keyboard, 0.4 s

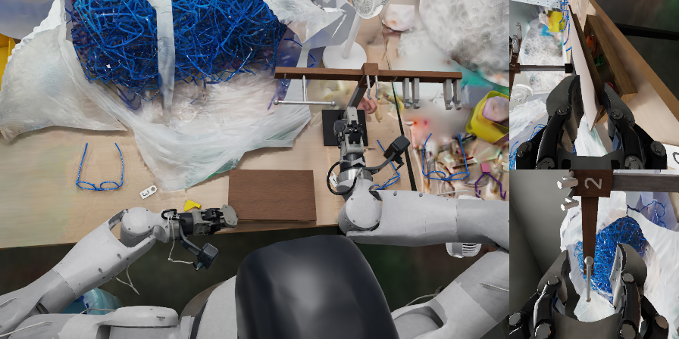R 224 885 453, 1 3 100, 0 100 -3, 49. L -51 1072 246, 93 32 16, -26 92 -30, 22. Camera 1144, 0 94 34, 100 0 0

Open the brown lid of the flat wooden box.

L> a2 r39 w20 k14 q3 l7 x1
